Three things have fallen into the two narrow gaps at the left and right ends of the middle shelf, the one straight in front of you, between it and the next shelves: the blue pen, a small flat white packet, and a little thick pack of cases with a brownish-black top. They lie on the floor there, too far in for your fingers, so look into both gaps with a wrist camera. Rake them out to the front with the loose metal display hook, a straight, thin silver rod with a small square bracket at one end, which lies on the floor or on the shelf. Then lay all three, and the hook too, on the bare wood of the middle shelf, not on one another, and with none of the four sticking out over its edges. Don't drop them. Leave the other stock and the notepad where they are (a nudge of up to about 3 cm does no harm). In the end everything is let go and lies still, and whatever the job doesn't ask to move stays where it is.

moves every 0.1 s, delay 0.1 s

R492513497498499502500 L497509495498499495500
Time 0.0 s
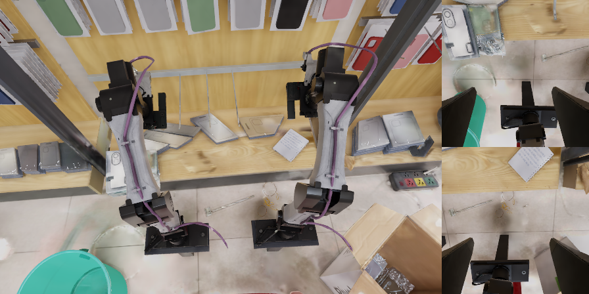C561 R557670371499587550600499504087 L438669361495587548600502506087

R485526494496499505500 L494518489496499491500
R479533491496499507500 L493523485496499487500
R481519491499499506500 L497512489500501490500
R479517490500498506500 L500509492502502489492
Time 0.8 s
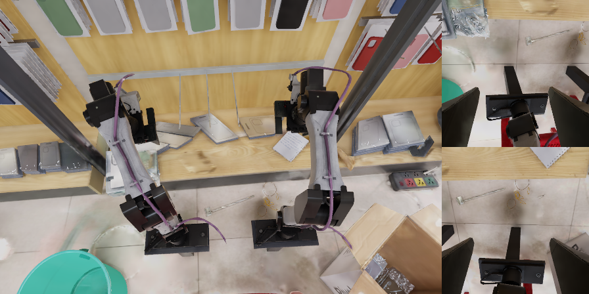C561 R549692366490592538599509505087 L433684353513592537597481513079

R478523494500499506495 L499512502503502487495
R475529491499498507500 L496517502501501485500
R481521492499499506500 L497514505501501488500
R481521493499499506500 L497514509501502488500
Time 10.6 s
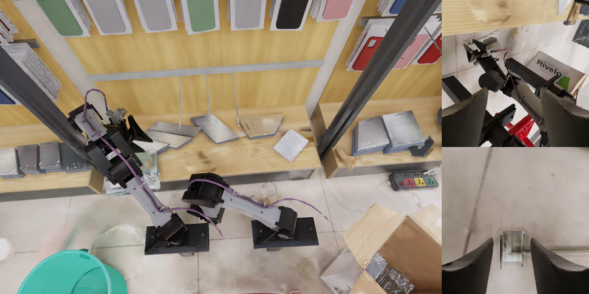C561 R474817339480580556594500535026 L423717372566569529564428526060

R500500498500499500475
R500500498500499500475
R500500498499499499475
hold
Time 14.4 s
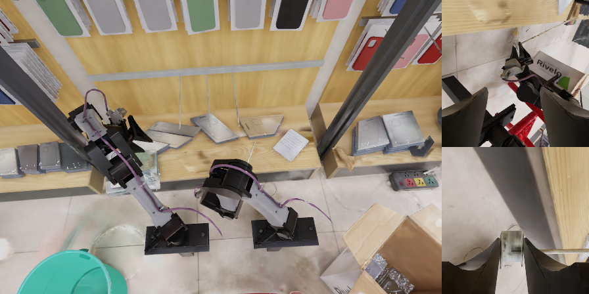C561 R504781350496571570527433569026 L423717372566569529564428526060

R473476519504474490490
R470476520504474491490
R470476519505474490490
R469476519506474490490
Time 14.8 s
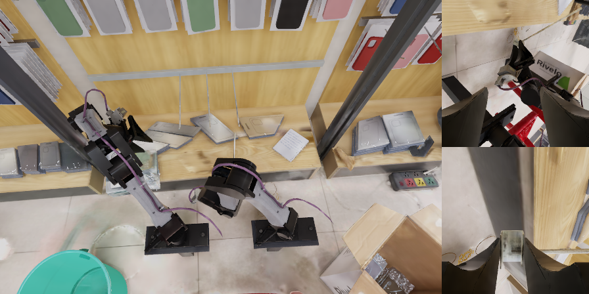C561 R498777353487571569501430572026 L423717372566569529564428526060

R468476518506474491490
R469476517507474491490
R469476517507475491490
R469477516508475491490
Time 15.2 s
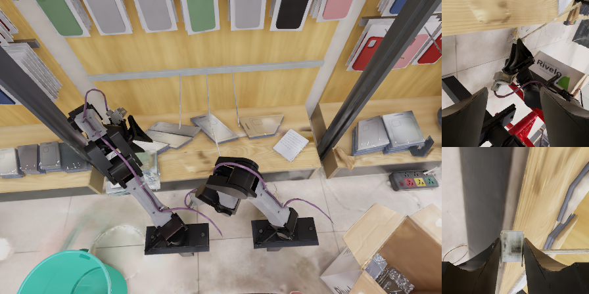C561 R490773357477570568472429564026 L423717372566569529564428526060

R469477515508475491490
R471478514509475491490
R472478513509475491490
R474480511509475491490
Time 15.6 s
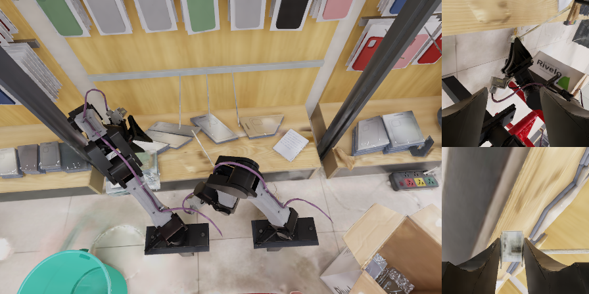C561 R484771359470569566453429552026 L423717372566569529564428526060

R476482510509475491490
R478485508510475490490
R482489505510475489490
R486494502509475487490
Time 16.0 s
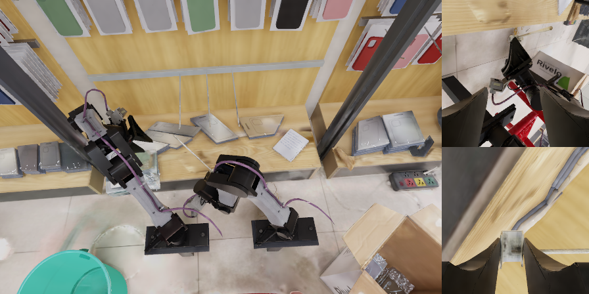C561 R477766361459565564435430530026 L423717372566569529564428526060

R492500499509476485490
R498504497506482488490 L507508499500500499500
R502505497503488491490 L513515498501500498500
R504504497500493495490 L522519495499500497500
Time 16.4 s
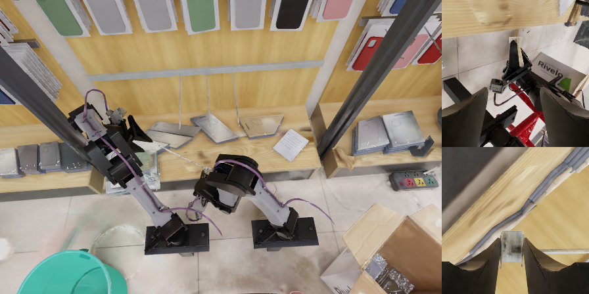C561 R474766361455564562425435513026 L423719372566569530564428525060

R504502498500496497490 L527515493499500497500
R505502498 L528508494
R505502499 L527501496
R505502498 L524496497
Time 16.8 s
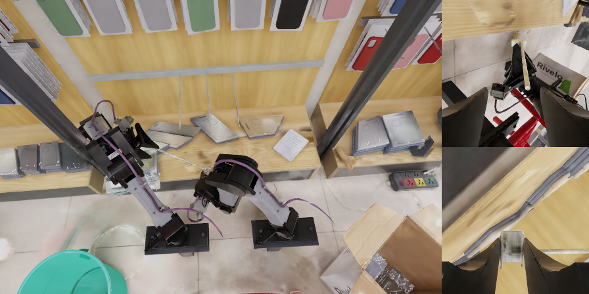C561 R473766361454564561423437510026 L429728371567568530562427528060

R505502498 L518494497
R505502498 L516494497
R505502498 L515495498
R505502498 L517496497
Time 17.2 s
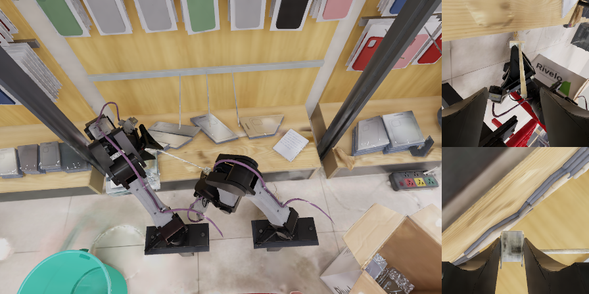C561 R473766361454565561423437510026 L431730370567568530562426528060

R504501499 L517496497
R502500500 L517496497
L516496497
L514494497
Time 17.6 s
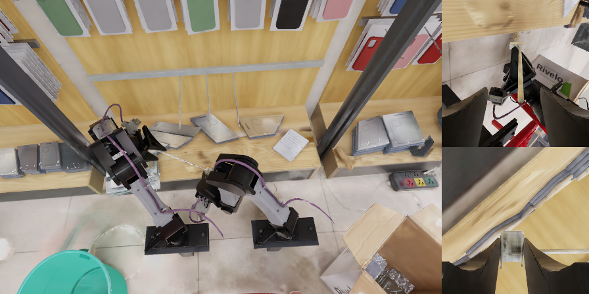C561 R475767361455566560422438509026 L434731370567568530562427528060

L511492498
L509491498
L509491499
L509491499
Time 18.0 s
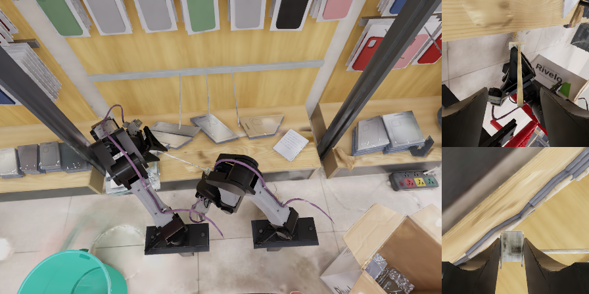C561 R475767361454566560422438509026 L435732370567568530561426529060

L509491499
L509491499502502501500
L509491499502502501500
L507492499
L505495498
L505495498
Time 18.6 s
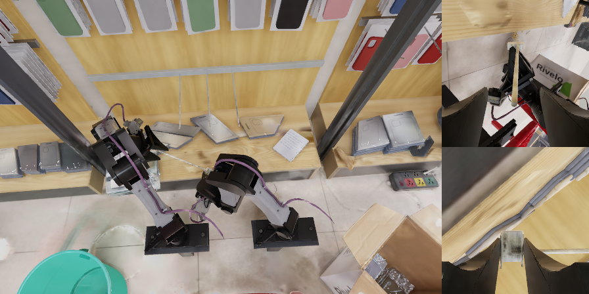C561 R475767361454566560422438509026 L435731370567568530562427527060

L505495498
L505495498
L505495498
L505495498
L505496498
L503498499
L502499499
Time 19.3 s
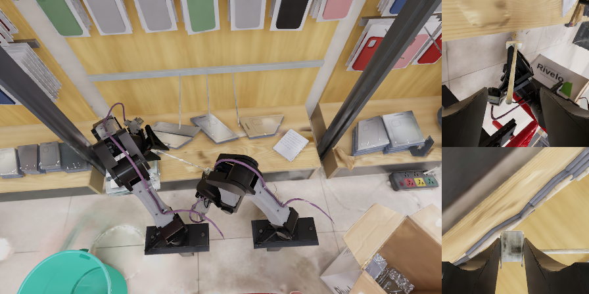C561 R475767361454566560422438509026 L436730370567568530563427526060

hold
hold
L501500499500500500460
L501500499500500500460
L501500499500500500460
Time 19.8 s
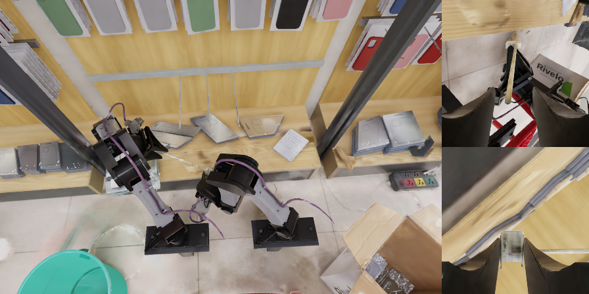C561 R475767361454566560422438509026 L437730370567568530563427526031

L501500500500500500479
L501499500500500500490
L501499500500500499495
L501499500500500499495
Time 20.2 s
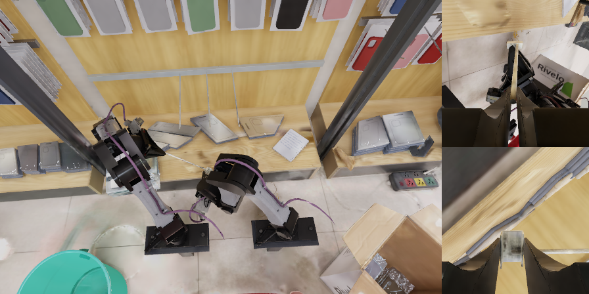C561 R475767361454565560423437510026 L436730370567568530563427526006

L501499500500500500495
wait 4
R500500500500500500525
R500500500500500500525
R500500500500500500521
hold
hold
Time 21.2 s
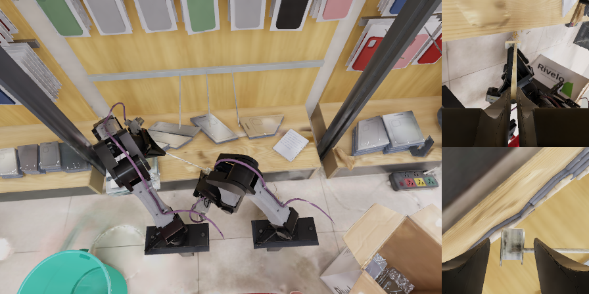C561 R475767361454565560422438509050 L437730370567568530563427526006

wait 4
R505491492
R511483484
R513477486498503504500 L494505507501500500495
R510475491497505508500 L489509513502499500495
R507477503494509514500 L479499519508497503495
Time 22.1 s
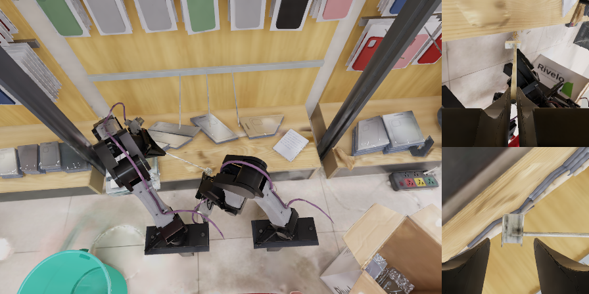C561 R478762357454566559423437510050 L437730370567568530563427526006

R504480509492511517500 L471489524514495505495
R502482510489512520500 L466478523518493506495
R502482508488511520500 L463469521521492507495
R500487504490508517500 L471470517518494507495
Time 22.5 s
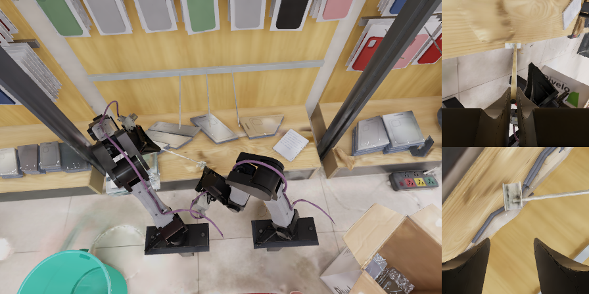C561 R479754360450562560435427521050 L430728375561568540566428521006

R500485500490508518500 L468466517520494509495
R502485497489509518500 L464465517521494510495
R502479496488510521505 L456463515522493512495
R501476495488511524505 L453461513523493513495
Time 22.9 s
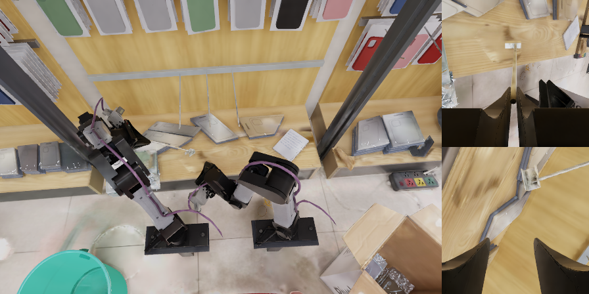C561 R479747361444558560451419533051 L421720379551565557572432513006

R502479492487511523500 L452465512522493514495
R503482490486510522500 L452468510520494515495
R502489492489508517500 L463475507515496511495
R501489491489508517500 L461480506514496512495
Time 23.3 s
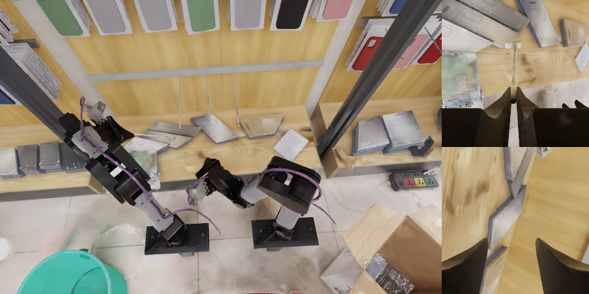C561 R479738360438551560474415545054 L407713381537558572580440507006

R502490489488508516500 L456482506515496515495
R502489490490507515500 L458483504513496514495
R500487490490507516500 L457488501511495514495
R500490488490506515500 L455492502511495515495
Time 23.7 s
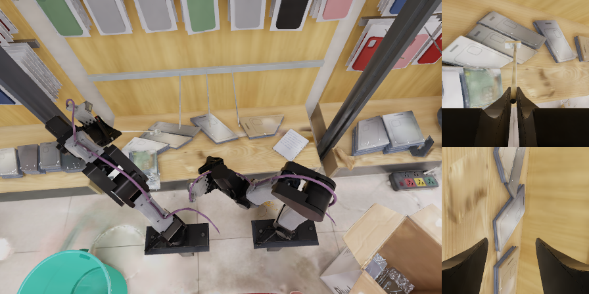C561 R480732358435546561491416553054 L395710382526553581587451505006

R500490487490506515500 L454496501510495515495
R500489488490506516500 L455505499507496514495
R500490488490507515500 L455514499506496513495
R500489489489507515500 L453522499505495514495
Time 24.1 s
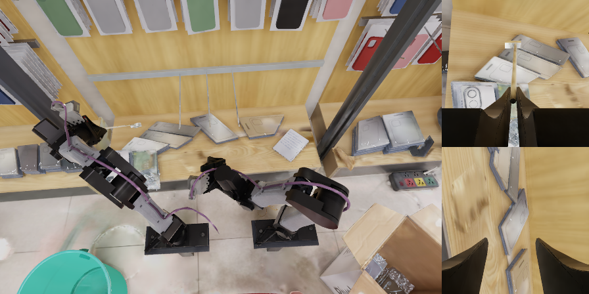C561 R479727355431540561506420560054 L382706383512547588594467505006

R501489490489508515505 L452531498503495513495
R501487492490508516505 L455536497500495512495
R500488493491508515500 L457536497499494511495
R501493494493507511500 L465531497499495509495
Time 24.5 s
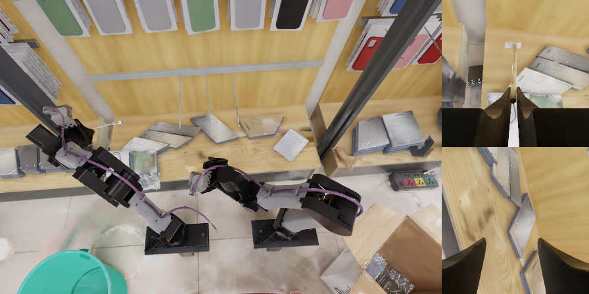C561 R479721352428534561523429567059 L368711384501541591598483507006

R502495495493506509500 L469528496499495508495
R502495496494506508500 L472527497498496508495
R501494497495506508500 L473527496498496507495
R501495497495505507500 L475526496498496506495
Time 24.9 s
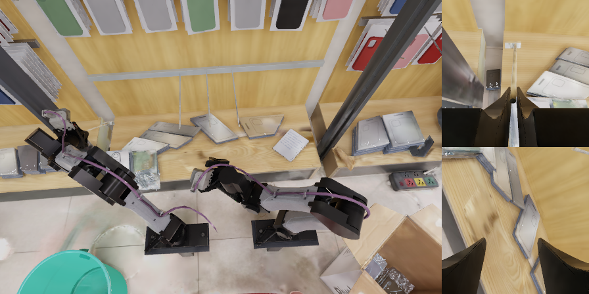C561 R479718351428532562530434569059 L362714385496539592599491508006

R501496498496504506500 L477523495498496506495
R500496499496504505500 L479522495498496505495
R500496498497504505500 L480523495497496504495
R499496498497504505500 L480523495497496504495
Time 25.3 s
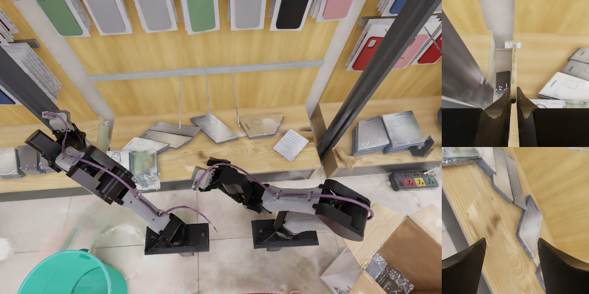C561 R479717350428530563535438570059 L359716385493538592600497509006

R499494499497503505500 L480523495498496504495
R500496500498503504500 L480520495498496504495
R499496500498503503500 L484519494497496502495
R499497501499502502500 L486519494497496501495
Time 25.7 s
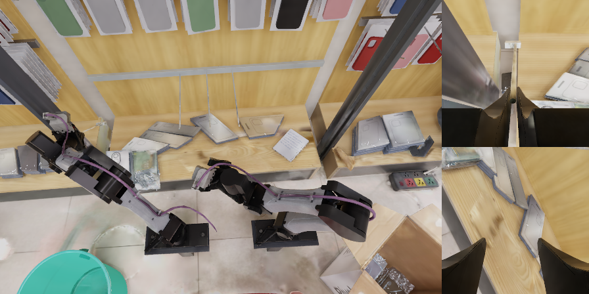C561 R479716349428530563538441571059 L356718385491537592600500510006

R499497501 L487517494497496501495
R498497501 L487517494497497501495
R498497501 L488517494497497501495
R498497501 L488516494498497501495
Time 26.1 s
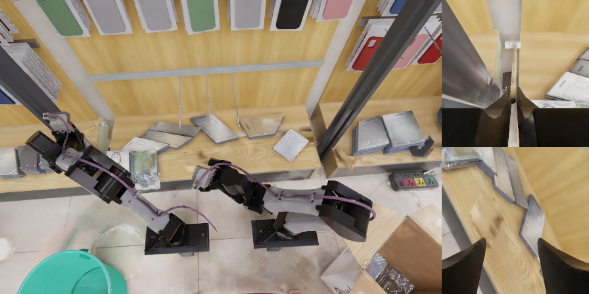C561 R480716349429530563539441571059 L356718385491538592600500510006

R498497501 L488516494498497500495
R498497501 L488517494497497500495
R498497501 L488516494497497500495
R498497501 L488516494497497500495
R498497501 L488516494497497500495
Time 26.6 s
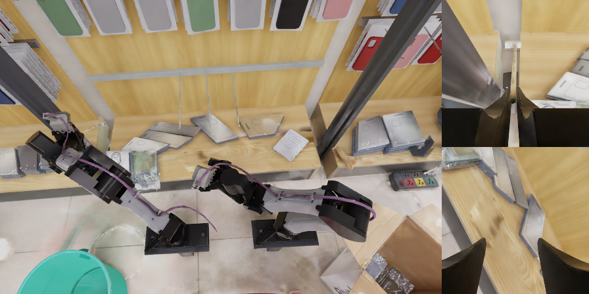C561 R480716349429530564539441571059 L356718385491537592600501510006

R498497501 L488516494498497500495
R498497501 L488516494497497500495
R498497501 L488517494497497500495
R498497501 L488517494497497500495
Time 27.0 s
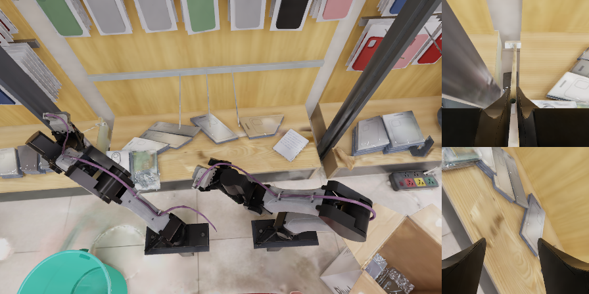C561 R480716349429530564540442571059 L356718385491537592600501510006

R498497501 L488517494497497500495
R498497501 L488516494497497500495
R498497501 L488516494497497500495
R498497501 L488516494498497500495
R498498501 L488516494498497500495
L488517494497497500495
L488517494497497500495
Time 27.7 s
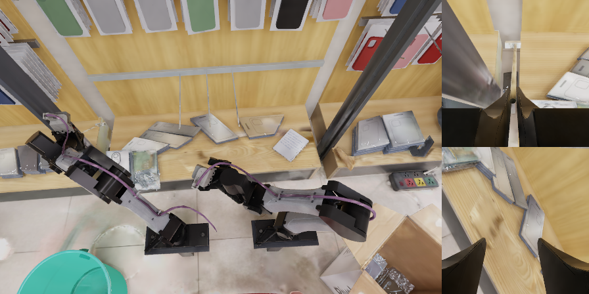C561 R479715349429529564540442571059 L356718385490537592600501510006

L488516495497497500495
L488517495497497500495
L488516495498497500495
L488516494498497500495
L489516495497497500495
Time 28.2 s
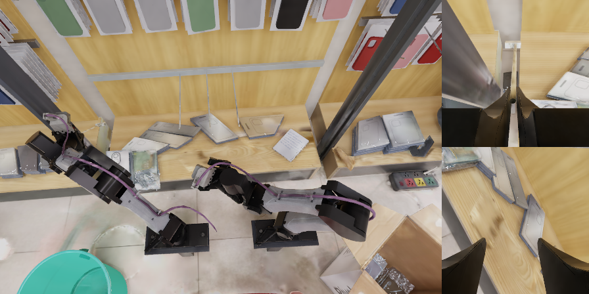C561 R479716349429529564540442571059 L356718385491538592600501510006

L489516494497497500495
L486531496499497500495
L483545498500498500495
L485550496499498498495
L490555496498498496495
L491550499500499498495
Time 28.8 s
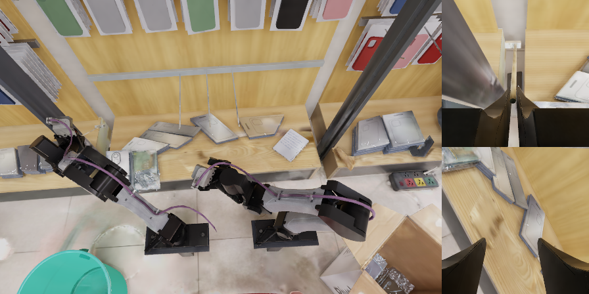C561 R479715350429529564540442571059 L353728386489536593599503510006

L491548502
L494551503499500498495
L497552504499501498495
L498550505
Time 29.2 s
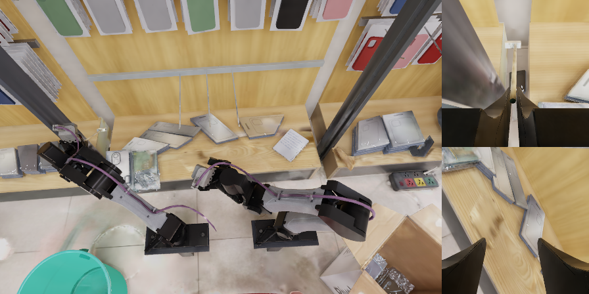C561 R479715350429529564540442571059 L351740388489534593599504510006

L499548505500501499495
L499546506
L500544506500502500495
L499543507
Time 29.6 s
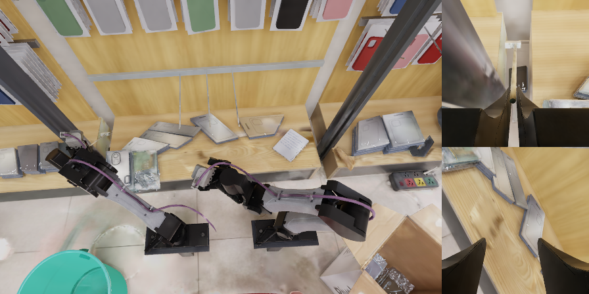C561 R479715350429529564540442571059 L351750388490534594599504510006

L496540507500503501495
L493536507501503502495
L492533506501503503495
L493534505501503503495
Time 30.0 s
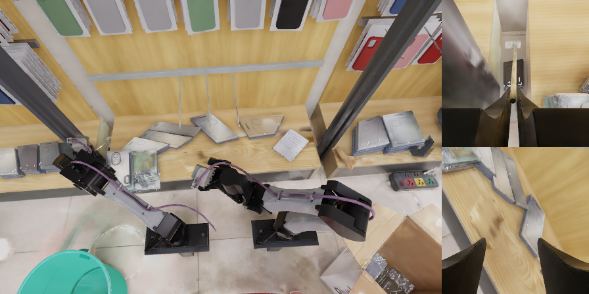C561 R479715350429529564540442571059 L351763389493534594600502507006

L494535504501503503495
L494536503501503503495
L495527501501503503495
L495517501501502503495
